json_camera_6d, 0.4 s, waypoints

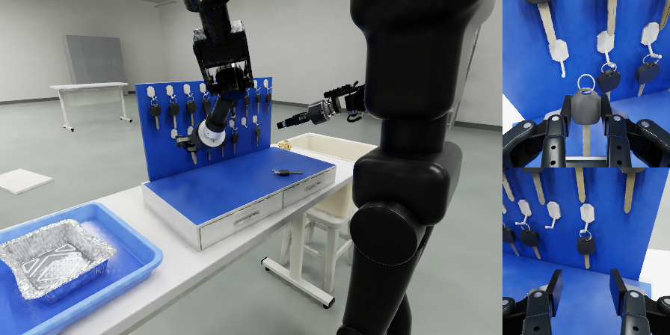R 114 -156 992, -82 21 53, 48 -24 84, 48. L -176 -67 803, -50 11 86, 85 -11 51, 33. Camera 410, 0 -93 -36
{"right": {"position": [0.114, -0.156, 0.992], "rotation": [-0.301, -0.948, -0.101, 0.481, -0.242, 0.842], "gripper": 0.048}, "left": {"position": [-0.176, -0.067, 0.803], "rotation": [-0.149, -0.988, 0.036, 0.854, -0.111, 0.508], "gripper": 0.033}}

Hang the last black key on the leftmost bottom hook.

{"right": {"position": [0.114, -0.156, 0.992], "rotation": [-0.302, -0.948, -0.102, 0.481, -0.244, 0.842], "gripper": 0.048}, "left": {"position": [-0.190, -0.068, 0.793], "rotation": [-0.134, -0.989, -0.067, 0.820, -0.149, 0.553], "gripper": 0.018}}
